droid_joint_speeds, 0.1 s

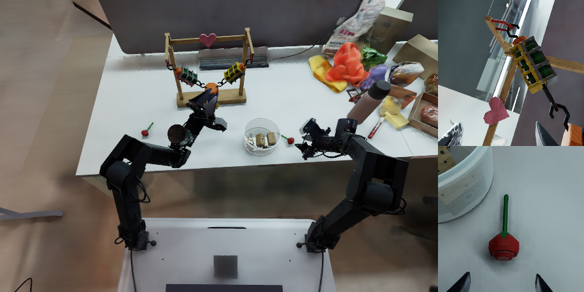R joints -19 96 54 -22 -40 -54, 375 -309 53, 49 50 -71, 71 -70 0, 47. L joints -29 110 49 86 5 82, 439 50 262, 77 -51 39, 25 -33 -91, 54. Camera -95 13 865, 48 2 -87, 1 -100 -1

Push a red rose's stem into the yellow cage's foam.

[0.00, 0.00, 0.00, 0.00, -0.01, 0.00, 0.45, -0.16, 0.29, 0.36, -0.05, -0.50, -0.49, 0.38]
